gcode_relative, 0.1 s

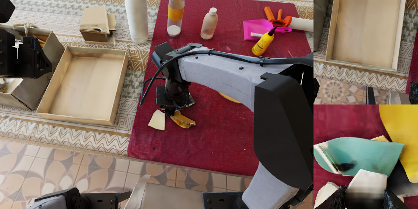R 311 -34 22, -1 8 -100, 1 -100 -8, 38. L 272 272 298, 45 -1 -89, -1 -100 1, 94. Camera 61 10 552, 44 0 -90, -1 -100 0

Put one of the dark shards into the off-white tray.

T1 G91 G1 X0.0 Y0.0 Z0.0 A0.0 B0.0 C0.0 S32.5
